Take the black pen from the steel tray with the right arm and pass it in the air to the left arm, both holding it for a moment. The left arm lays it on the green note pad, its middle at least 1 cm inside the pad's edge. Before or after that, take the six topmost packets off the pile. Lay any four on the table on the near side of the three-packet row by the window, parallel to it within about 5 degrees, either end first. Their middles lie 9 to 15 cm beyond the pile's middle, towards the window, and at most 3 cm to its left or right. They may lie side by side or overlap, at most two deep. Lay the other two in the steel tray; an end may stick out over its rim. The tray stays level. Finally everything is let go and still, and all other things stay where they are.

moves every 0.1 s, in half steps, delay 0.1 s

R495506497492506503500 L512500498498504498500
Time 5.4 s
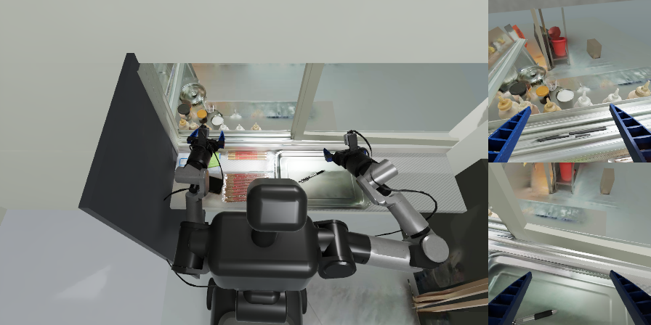C562 R595764405483559579598499521102e634727291 L458767432516529594598501483102e444790317

R491510493485512504500 L526500498495506495500
R484514488477516506490 L538498496494510491491e467490509
R479516485473518508490 L550498496494514489491e455486511
R482516487471520507488 L550502494493514493490
R484518488471520507493 L552500494493514491494
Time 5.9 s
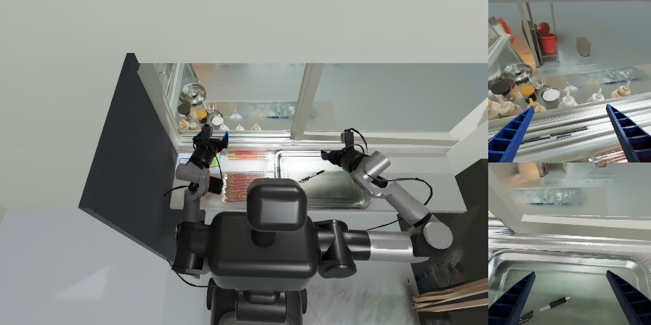C562 R591768401489573568599510506092e633714298 L466767431526531591597493475092e440788319

R486516488473520506491 L552498496493514491491e475486518
R497518484470522503493 L550500496492514489494e466484518
R497524484468522501490e432418557 L550500494493516491492
R488524486471522507493 L550500494493514491494
R486522486471520507490 L550500496493514491491
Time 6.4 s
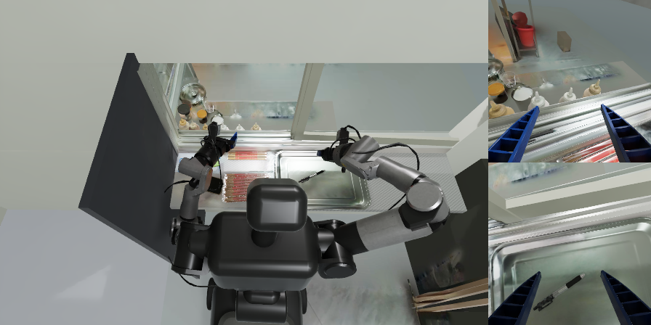C562 R586773397493588547597517482077e617680312 L479767429540535585591482464079e436785323

R484522486469520507493 L552500496492514489494e489488518
R484520488471522507490 L552500494492514489492e485486519
R484522488471522509493e457488549 L550500494493514491494
R482522487471522509491e457494549 L550500494493514491492
R486520488471522507493 L552500494492514489494
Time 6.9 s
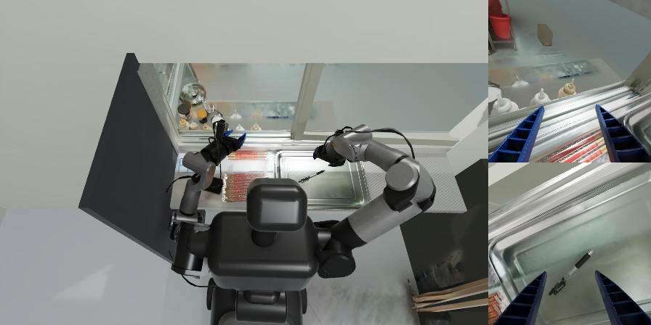C562 R580778393492597523589517459062e607676324 L492767428554536576584470455065e435783328

R484520486469520509490 L552500494492514489492
R484522488471520509493 L552498494493514491494e499488518
R484522486471522509490 L552498494493514491491e497486519
R481522485469522509493 L550500496493514491494
R484520488471522509490e467524546 L548500496494514489492
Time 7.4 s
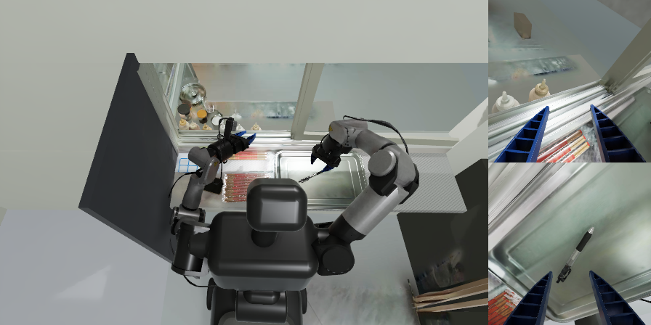C562 R575783388485599497578510438047e601680336 L505767426566535566574459447052e437781332

R486520490477518506493e470522539 L544498495494512491494
R495516493482514503500 L532500495495508495500
R495518495488508504500 L526500496497506496494
R498520498494504501500 L520502497497506496494e493492507
R497520496494504501500 L518500497497506496500e489490508
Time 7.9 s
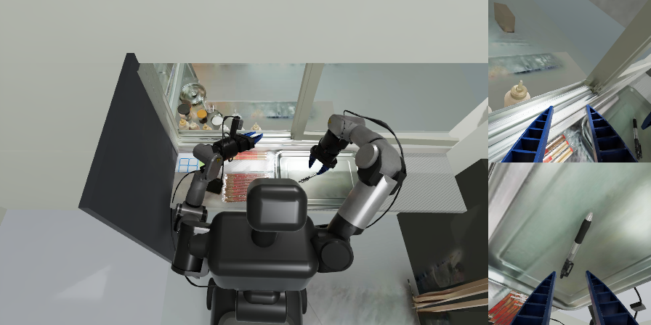C562 R572787386479596483569502428039e596686344 L514767425574533559567452443041e440780335

R496516499 L512500500
R498514498496502501500 L512500498498502498500
R496512499496502503500 L512500498497504496500
R498514498496504503500 L514500498497504496500
R498512498e487504508 L512500500
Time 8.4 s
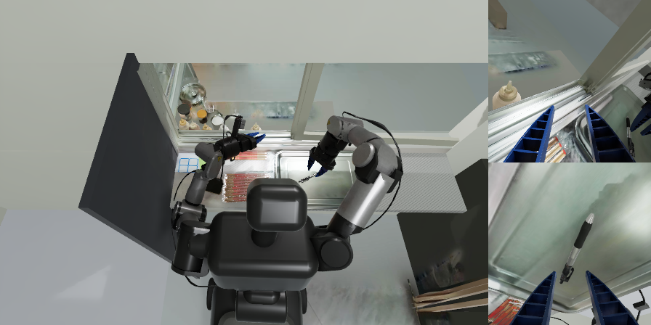C562 R572791386477595480567501426039e595688346 L517767425576533556564450442039e439778336

R498506500e487498506 L508500499
Le492496503
Le490496504
hold
hold
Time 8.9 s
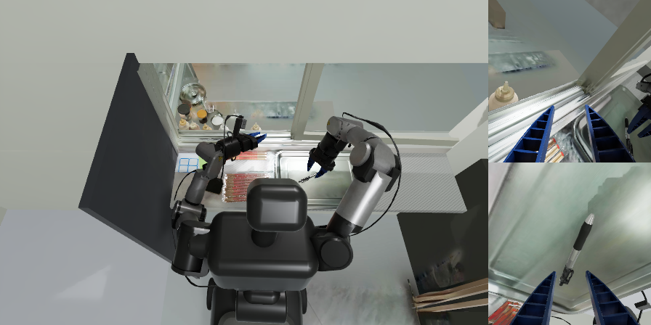C562 R571792385476595479566500425039e594688347 L518767425577532555564449442039e439778337

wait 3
R498504498501512496494
R493508497505526493494
R495506493503520495495
R497506492501516496494
R495510497503520495495e479478495
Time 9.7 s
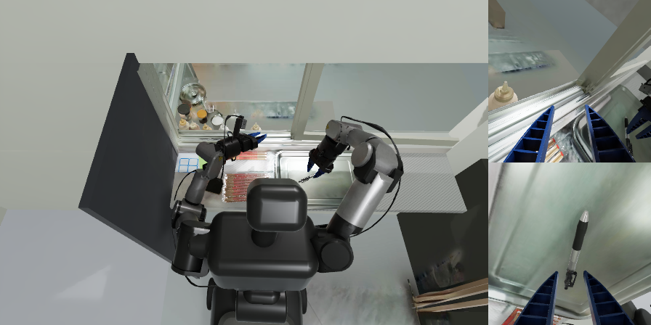C562 R570793386478596485555500417032e594685345 L518767425577532555563449442039e439778337

R495508495502514498500e474480500
R503508493499506496500
R504512497
R499512496
R499514496
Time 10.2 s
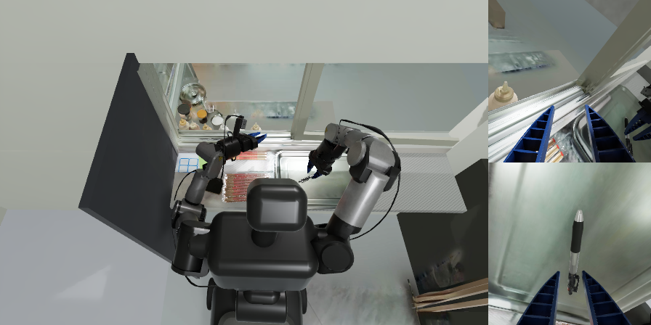C562 R570795386479597489548501412029e590683345 L518767425577532555563449442039e439778337

R499514496e485502508
R499512496e483502509
R506510497
R500510498
R500512498
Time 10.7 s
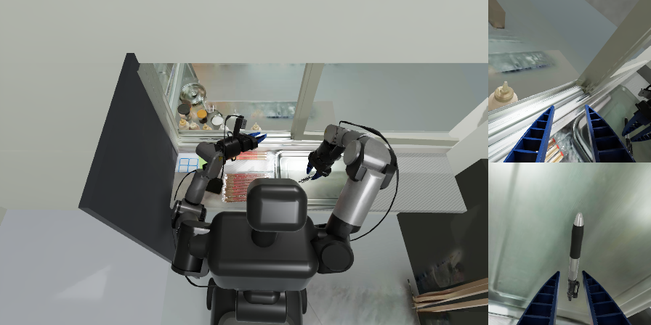C562 R570798385479597489548500412029e588684347 L518767425577532555563449442039e439778337

R500512498
R500510498
R500510498
R500500500
hold
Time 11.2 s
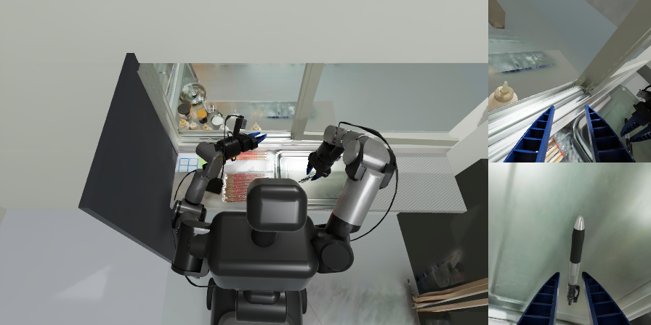C562 R570799386479597489548500412029e588684347 L518767425577532555563449442039e439778337

hold
hold
R498500498500500500494
R498500498500500500494
R500500498500500500488
R500500500500500500488
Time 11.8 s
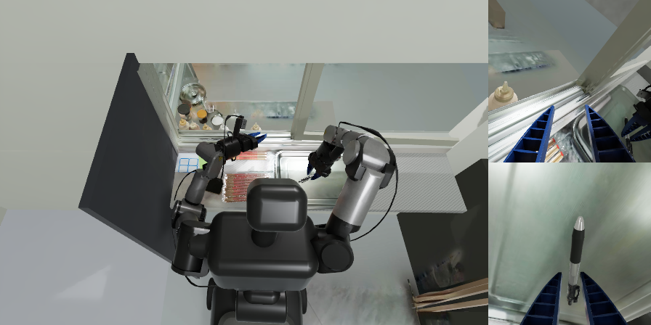C562 R570799385479597489548500412021e588684347 L518767425577532555563449442039e439778337

R500500500500500500489
R500500500500500500492
R500500500500500500493
R500500500500500500495
R500500500500500500495
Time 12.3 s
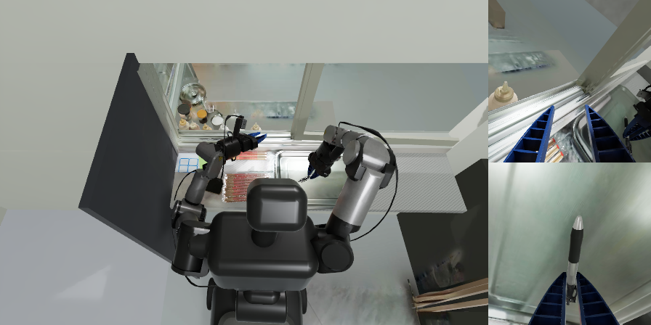C562 R570799385479597489548500412012e588684347 L518767425577532555563449442039e439778337

R500488500500500500504
R500476500
R500454500
R502438500
R503458504
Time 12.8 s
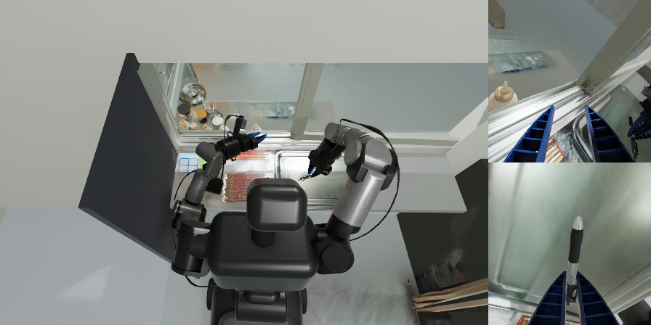C562 R570793385479597488548500412012e588682345 L518767425577532555563449442039e439778337

R503486504
hold
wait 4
R494478501504494501500 L503500495495506497500
R490456504508490501500 L506498489493512495500
R477464506515478504500 L506500487491516493500
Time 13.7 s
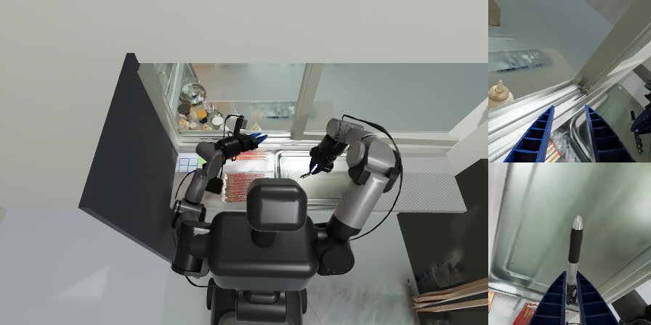C562 R569787386479597490550502413012e588678342 L519767424579532552560447441039e439777338

R469482509519470505500 L510500484489520492500
R465490508521468507500 L512500484487520492500
R465488508521468507500 L512498484487520492500
R464488506521468505500 L511498482487520492500
R463488508523468504500 L509498482486520490500
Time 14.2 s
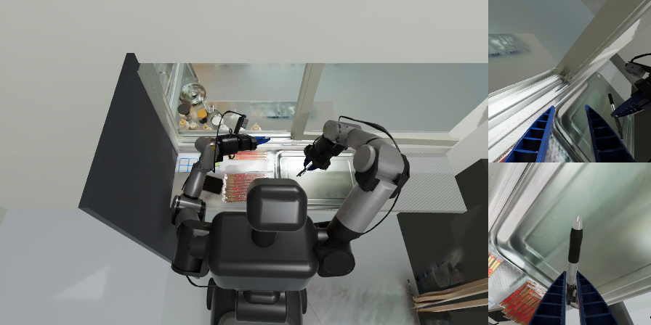C562 R562782388476597501571518432012e591674337 L523767418590531532544436437039e439774342

R463488508521468507500 L511498482488520490500
R465490508521466507500 L513498482488520490500
R465490508521468507500 L515498481487522492500e498472525
R462488506521468507500 L513498482487522492500e496468527
R465488508521468505500 L511500482487520492500
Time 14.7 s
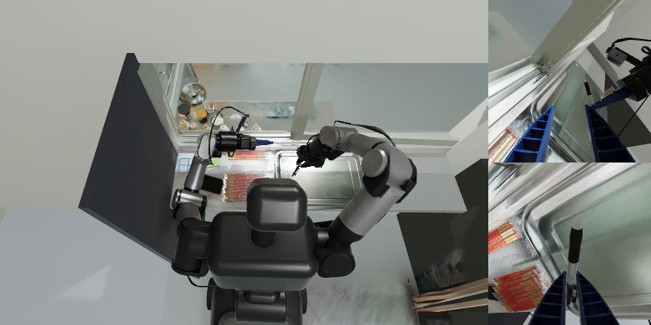C562 R554779390469594513586533461012e595673333 L526766413596525510526425438039e441769347

R465488508521468505500 L515502479487522492500
R465490508521468507500 L517500479489522492500
R464492506521468507500 L515496479486522490500e515464528
R464492506521468507500 L517498479486520490500e515460528
R464490506521468507500 L518504483489518494500
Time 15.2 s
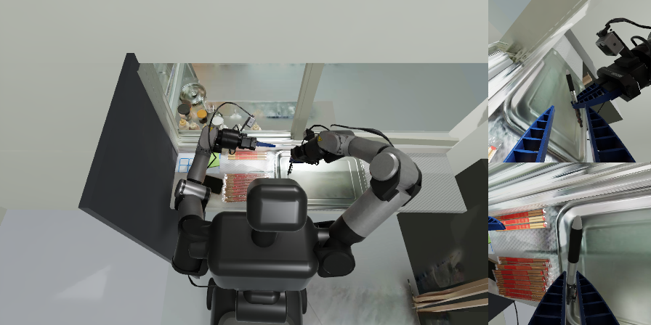C562 R546776393460589521591542496012e600675331 L530765408598516489507417445039e445762353

R466492505519470505500 L528504483493512497500
R470494503517474503500 L536502486496506499500
R478496501513482504500 L531504489
R490498500505492503500e512512502 L525506494500502500494e503488506
L521504495500502500494e497486507
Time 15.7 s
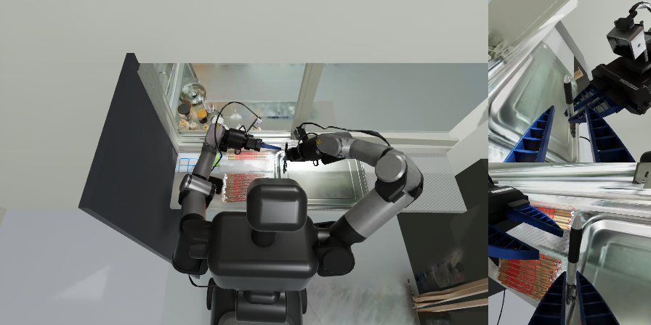C562 R539774394452584524587543522012e604678331 L536766404597512481500414448038e450758356

L515508496
L514506496
L512502496
L512502496
L514504496
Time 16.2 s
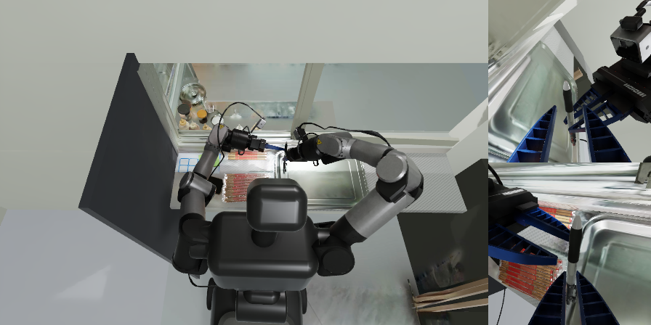C562 R539774394452584524587544522012e604679331 L540767404597513480501414448034e450757357

L515504496e497492505
L510502496500500500494e495492505
L500506498500500502494
L500502498500500500488
L500502500500500500488
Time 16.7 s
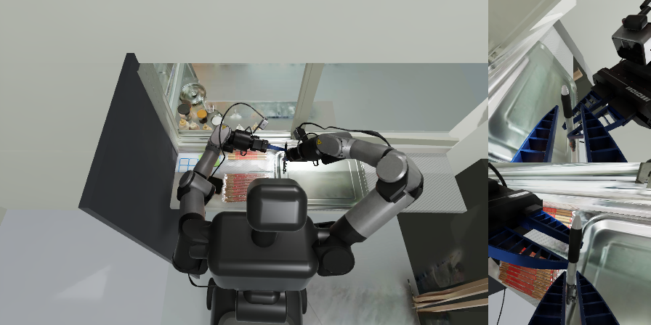C562 R539774394452584524587544522012e604679331 L542767403597512480500414448026e450756357

L500502500500500500488
L500502500500502500489
L500500498500502500491
L500500498500500500492
L500500498500500500495
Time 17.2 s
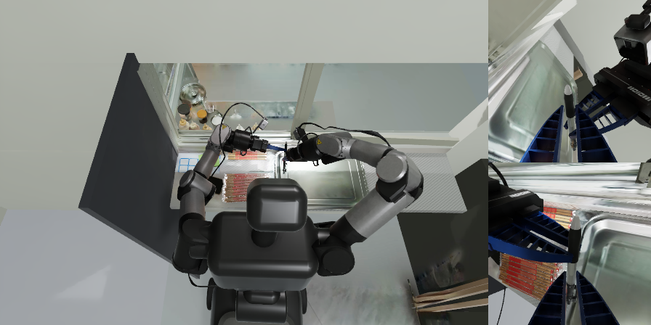C562 R539774394451584524587544522012e604679331 L542767403597513480501414448014e450756357

L500500500500500500495
L500500500500500500504
hold
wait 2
R500500500500500500527
R500498500500500500527
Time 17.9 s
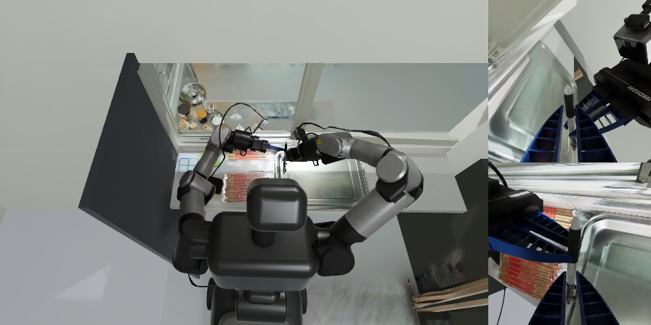C562 R539774394451584524587544522016e605679331 L542767403597513480501414448014e450755358

R508486487504488497517 L488504500503504508500
R516472471507474495500 L474510500506508515500
R509474466509470493500 L458516503512510524500
R503480467509472493500 L448520502515512530500e477450518
R497490466507470493500 L444520503515512532500e477446518
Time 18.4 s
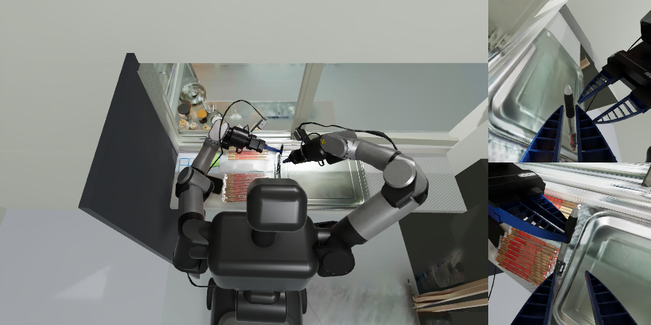C562 R541770389452585520584539538037e608679327 L536770402593526474507418443014e448750360

R491498467507470495500 L443524501516512534500
R487506468507470495500 L445522501517514532500
R486512466505470493500 L443520501517514532500
R486514466507470493500 L444520503515512532500
R484514464507470493500 L441522501515512532500
